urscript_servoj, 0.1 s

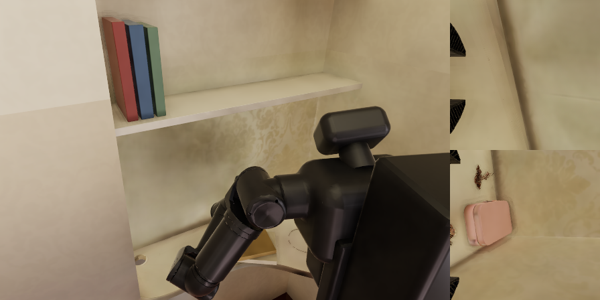R joints 73 -7 -6 -149 -8 -3 5, 262 -225 192, 95 13 -28, 13 -99 -2, 105. L joints 0 33 -17 -128 83 50 72, 410 190 80, 61 7 -79, 11 -99 0, 43. Camera -509 377 914, 87 -12 -48, -14 -99 0
servoj([1.2720, -0.1180, -0.1132, -2.5940, -0.1453, -0.0521, 0.0942]) # right
rq_move(0) # right
servoj([0.0066, 0.5752, -0.2981, -2.2320, 1.4462, 0.8750, 1.2610]) # left
rq_move(150) # left

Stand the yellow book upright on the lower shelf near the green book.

servoj([-0.0224, 0.5506, -0.3426, -2.1378, 1.3495, 0.8511, 1.1719]) # left
